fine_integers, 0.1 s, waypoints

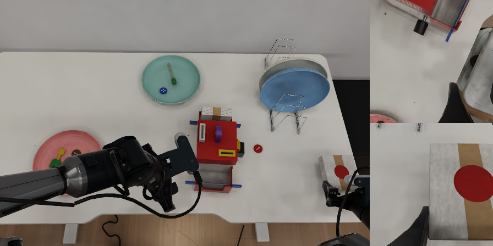R 201 -454 59, 71 1 -71, 2 -100 1, 88. L 176 27 198, 11 -22 -97, -92 -39 -2, 38. Camera -2 1 854, 44 -2 -90, -1 -100 2
20142,-45398,5864,28990,370,12052,8804,17584,2674,19809,24963,-16664,3220,3803

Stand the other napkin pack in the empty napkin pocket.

19784,-44894,6273,29164,226,12178,8210,17630,2689,19781,24984,-16626,3170,3706
